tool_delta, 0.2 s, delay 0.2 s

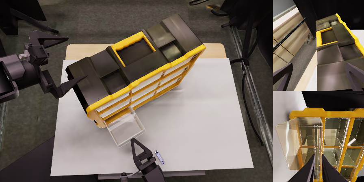R 16 677 45, -51 -1 86, -1 -100 -1, 13. L -141 401 223, 76 35 55, 46 31 -83, 99. Camera 776, 4 94 33, 100 -4 0

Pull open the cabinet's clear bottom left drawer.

R500500497500500500523
